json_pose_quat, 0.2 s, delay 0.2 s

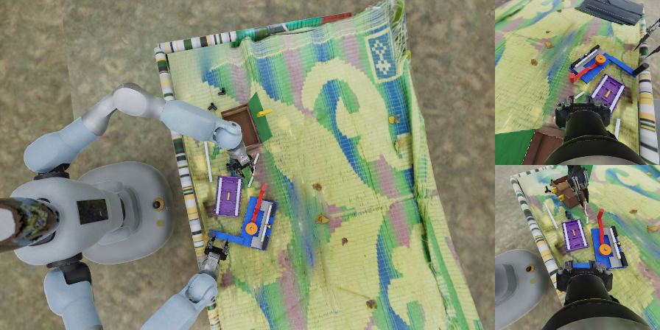R 479 -223 130, 22 39 -89, 85 -52 -2, 48. L 655 19 103, 14 -48 -87, -94 -33 3, 39. Camera 634 -57 1429, 2 9 -100, 97 -22 0
{"right": {"position": [0.479, -0.223, 0.130], "rotation": [0.121, -0.849, -0.474, -0.199], "gripper": 0.048}, "left": {"position": [0.655, 0.019, 0.103], "rotation": [0.161, 0.789, -0.557, 0.203], "gripper": 0.039}}

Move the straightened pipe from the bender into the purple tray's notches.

{"right": {"position": [0.594, -0.250, 0.103], "rotation": [0.096, -0.848, -0.496, -0.159], "gripper": 0.031}, "left": {"position": [0.580, 0.090, 0.086], "rotation": [0.107, 0.772, -0.617, 0.111], "gripper": 0.034}}
